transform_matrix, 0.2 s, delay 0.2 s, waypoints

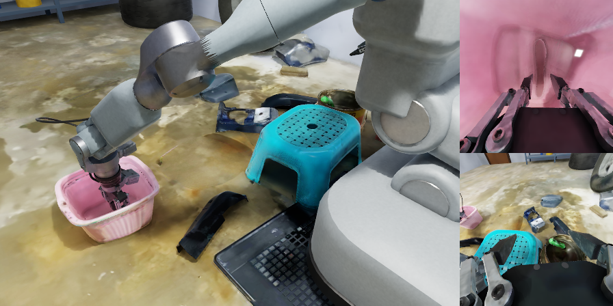R 300 -315 389, 78 25 -57, 29 -96 -2, 101. L 477 526 34, 7 -4 -100, -98 -18 -6, 36. Camera -265 746 778, 61 -54 -59, -66 -75 0
right matrix: 0.550 0.293 0.782 0.300 0.147 -0.956 0.254 -0.315 0.822 -0.024 -0.569 0.389; gripper: 0.101
left matrix: 0.174 -0.982 0.073 0.477 -0.983 -0.177 -0.041 0.526 0.053 -0.064 -0.997 0.034; gripper: 0.036

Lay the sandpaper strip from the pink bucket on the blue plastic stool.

left matrix: 0.179 -0.981 0.075 0.479 -0.982 -0.182 -0.042 0.524 0.055 -0.066 -0.996 0.028
